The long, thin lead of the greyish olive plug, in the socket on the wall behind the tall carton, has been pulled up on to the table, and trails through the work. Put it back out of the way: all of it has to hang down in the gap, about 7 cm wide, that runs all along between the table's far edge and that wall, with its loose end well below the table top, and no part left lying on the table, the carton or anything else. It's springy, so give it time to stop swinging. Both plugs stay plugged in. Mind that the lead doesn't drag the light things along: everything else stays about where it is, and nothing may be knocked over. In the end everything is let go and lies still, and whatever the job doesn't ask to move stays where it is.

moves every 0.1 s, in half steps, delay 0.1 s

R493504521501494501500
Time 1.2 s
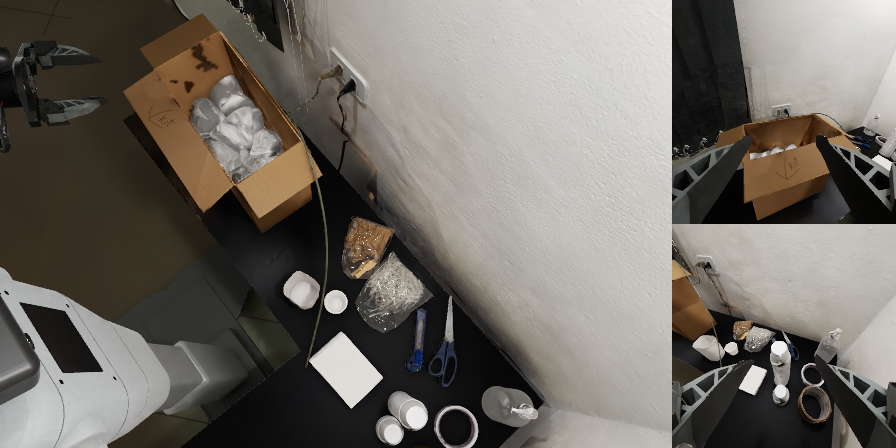C573 R530702209538558572589500454082e429683168 L404667360593526527528497404083e339679269

R486506540503490503500
R476510571507482504500e504486479
R469512592509476506500e509482470
R456522608507470507500
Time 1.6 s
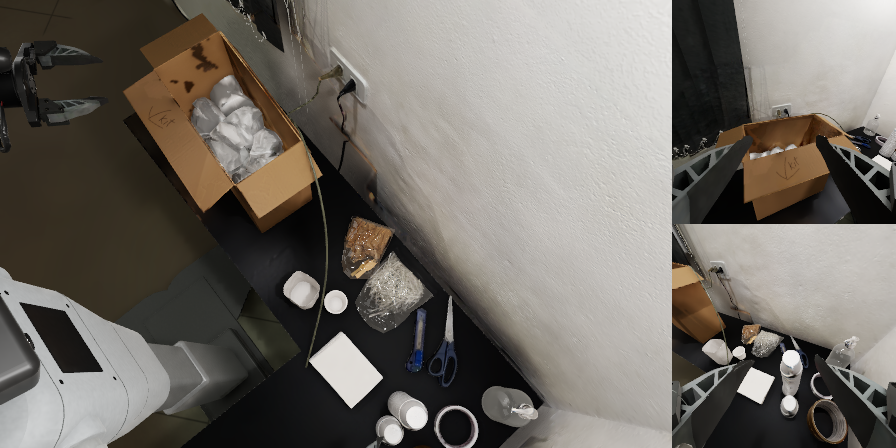C573 R528703219530556577592504461082e430682167 L404667360593526527528497404083e339679269

R455520621510468507500
R457518625513468507460e544504492
R458518624513468507460e555504492
R454524622509468508466
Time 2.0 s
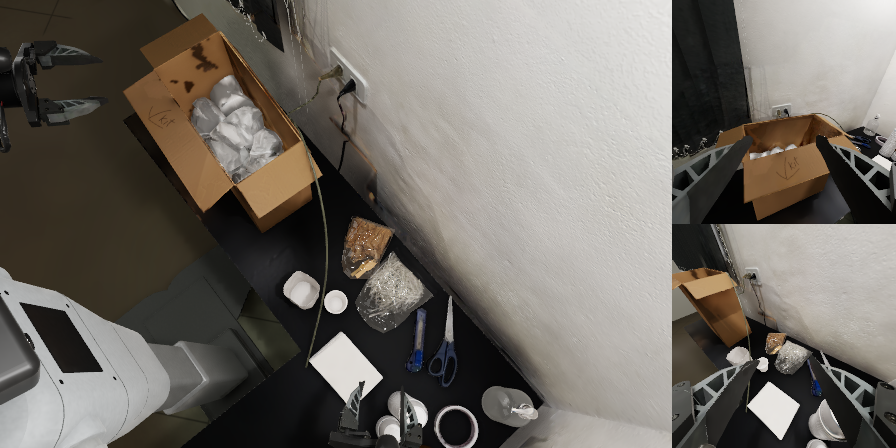C573 R518707246507550586598511486049e438683166 L404667360593526527528497404083e339679269

R457520625510468507486
R457518625513468507500
R458518624513468507500
R457524622510468507500e574518547
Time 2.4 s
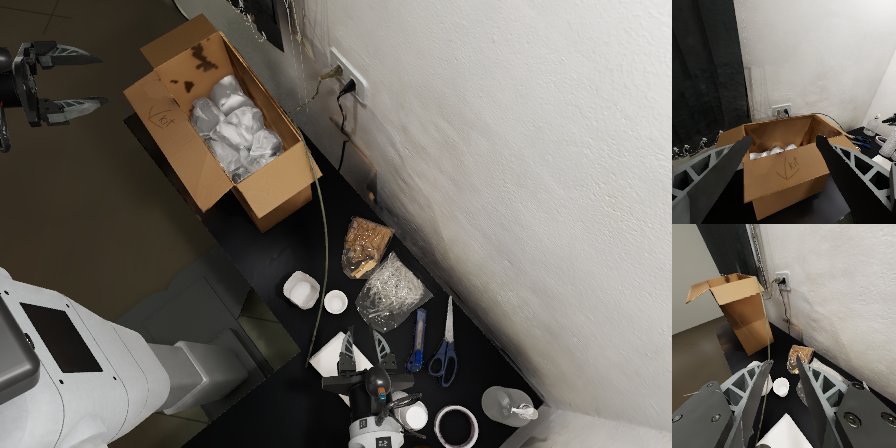C573 R509711271485542589598517509035e450687172 L404667360593526527528497404083e339679269

R457526622509470506500e573516554
R461530604507478504500
R465528591507482504500
R473524565504488504500
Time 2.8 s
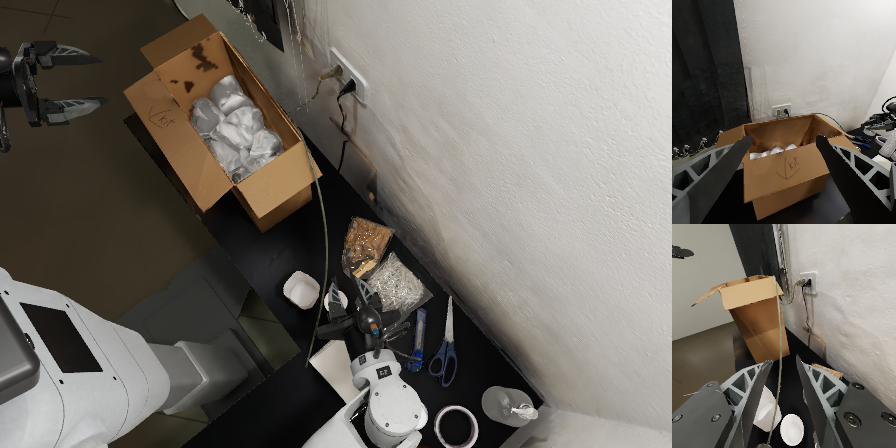C573 R502716290470537588595518525035e460690181 L404667360593526527528497404083e339679269

R481518548503492503500
R490510524
R496504510
hold
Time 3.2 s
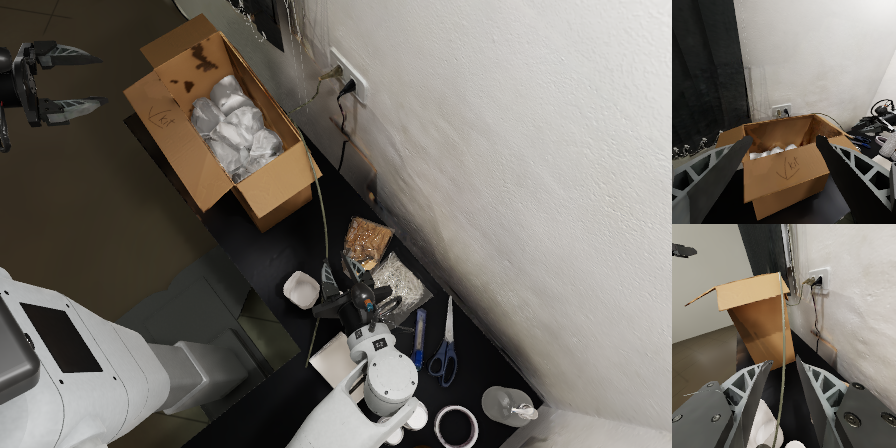C573 R498719298465535587593520530035e463692188 L404667360593526527528497404083e339679269

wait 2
R495506514
R491510527
R484514537
R484516540
